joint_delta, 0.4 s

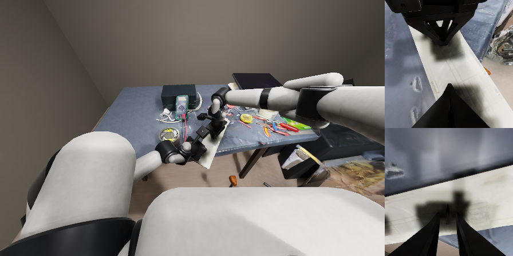R joints -65 15 -77 -71 67 68 -4, 490 -61 31, 0 0 -100, 77 -64 0, 23. L joints -1 51 -41 -137 26 40 2, 418 4 32, 50 -59 -63, -77 -64 -1, 0. Torso joints 689. Base. Camera 65 58 548, 68 0 -73, 0 -100 0

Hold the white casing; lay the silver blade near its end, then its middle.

R486521501467526509507501 L501500499502500500499500 B500500500
